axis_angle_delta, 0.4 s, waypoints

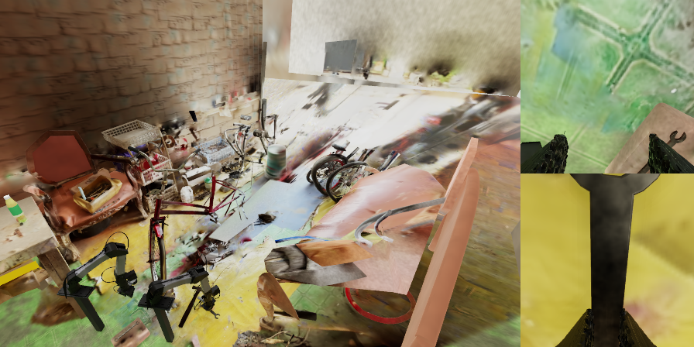R 248 -500 13, -1 0 -100, 88 -47 -1, 18. L 180 109 182, -1 0 -100, -8 -100 0, 52. Camera -818 -1054 2013, 84 11 -53, 13 -99 0

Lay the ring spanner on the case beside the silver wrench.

right position: 0.2 1.0 7.2; rotation: 0.99 -0.11 0.01 1.2; gripper: 0.0
left position: 0.0 0.0 0.0; gripper: 5.2
